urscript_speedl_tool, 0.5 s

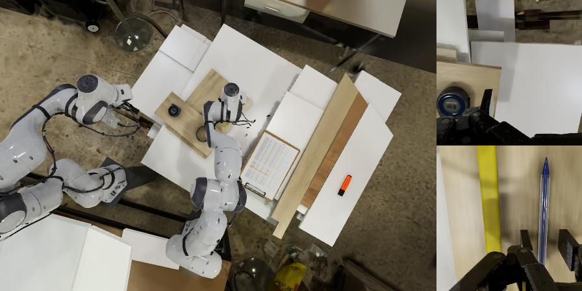R 63 1274 301, 0 100 0, -78 0 63, 32. L -439 1061 253, 0 100 0, -87 0 50, 88. Camera 1309, 0 100 6, 100 0 0

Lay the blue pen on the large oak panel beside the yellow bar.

speedl(in_tool([0.022, -0.021, -0.143, 0.00, 0.00, 0.00]), a=5) # right
rq_move(162) # right
speedl(in_tool([0.000, 0.000, 0.000, 0.00, 0.00, 0.00]), a=5) # left
rq_move(0) # left
